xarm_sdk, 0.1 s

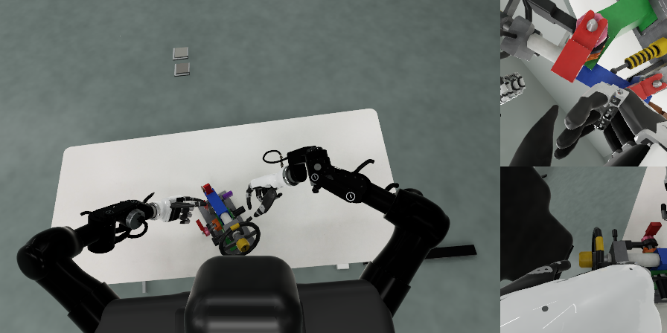R 295 -39 325, -63 59 -50, 77 39 -50, 31, tips -36 120 221, -30 167 204, -40 120 159, -60 125 150, -80 130 142. L 380 116 172, 22 -97 -14, 44 22 -87, 71, tips 35 100 227, 27 186 204, 41 123 159, 61 128 151, 82 135 145. Camera 22 -29 1224, 41 -1 -91, -6 -100 -2
right.set_servo_cartesian([295.0, -39.4, 324.6, -135.1, -44.8, 81.8])
right.set_gripper_position(270)
right.move_thumb(-36.2, 120.3, 221.5)
right.move_index(-30.2, 166.7, 204.4)
right.move_middle(-39.6, 119.9, 158.6)
right.move_ring(-60.0, 125.0, 150.0)
right.move_little(-80.1, 129.9, 142.2)
left.set_servo_cartesian([380.4, 116.4, 172.4, -99.0, 28.2, -171.6])
left.set_gripper_position(649)
left.move_thumb(35.3, 99.8, 226.8)
left.move_index(26.8, 186.2, 204.4)
left.move_middle(41.0, 122.7, 159.2)
left.move_ring(61.3, 127.8, 151.1)
left.move_little(81.7, 134.6, 144.6)

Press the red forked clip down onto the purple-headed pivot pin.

right.set_servo_cartesian([295.0, -39.2, 324.6, -135.1, -44.7, 81.8])
right.set_gripper_position(299)
right.move_thumb(-36.2, 120.4, 221.5)
right.move_index(-30.3, 166.2, 204.4)
right.move_middle(-39.5, 119.9, 158.5)
right.move_little(-80.1, 129.9, 142.0)
left.set_servo_cartesian([378.2, 129.5, 181.1, -98.8, 28.3, -171.4])
left.set_gripper_position(688)
left.move_thumb(35.3, 100.4, 226.8)
left.move_index(27.1, 185.4, 204.7)
